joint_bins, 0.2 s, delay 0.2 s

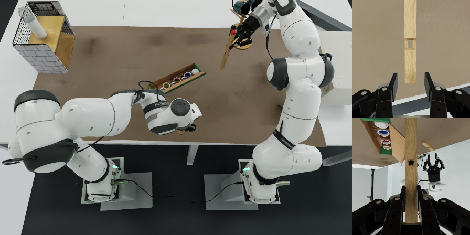R joints -3 40 -4 -66 52 57 52, 562 -240 240, -60 70 -38, -76 -65 1, 18. L joints -41 -11 -32 -149 4 146 -56, 188 -4 53, 14 -4 -99, -27 -96 0, 43. Camera -203 21 1079, 40 0 -92, 1 -100 0

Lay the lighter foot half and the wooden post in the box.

128 128 128 128 128 128 128 1 128 129 128 128 129 129 127 124
